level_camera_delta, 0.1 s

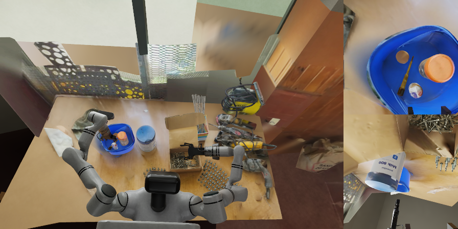R 92 1148 455, -93 33 13, -4 26 -97, 63. L -372 1232 566, -2 100 8, 98 4 -19, 49. Camera 1419, 2 85 53, 100 -2 0

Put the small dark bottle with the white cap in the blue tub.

done
